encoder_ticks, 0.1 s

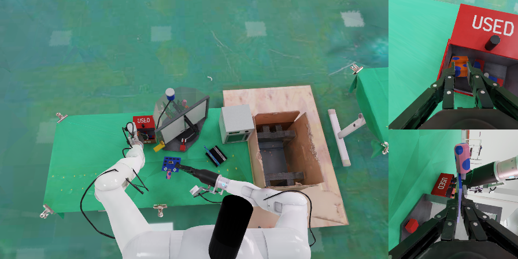R joints 56 -64 -95 62 -144 32 2, 381 146 165, 41 87 -26, 8 25 96, 4. L joints -84 56 103 -54 -31 -31 5, 601 393 68, 59 19 -79, 30 -95 0, 20. Camera 53 59 1468, 38 0 -93, -2 -100 -1
2680,1321,967,2755,414,2416,2065,4,1097,2687,3223,1433,1697,1697,2106,20

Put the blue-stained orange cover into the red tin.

2680,1321,967,2755,414,2416,2065,0,1105,2704,3229,1472,1682,1720,2119,0
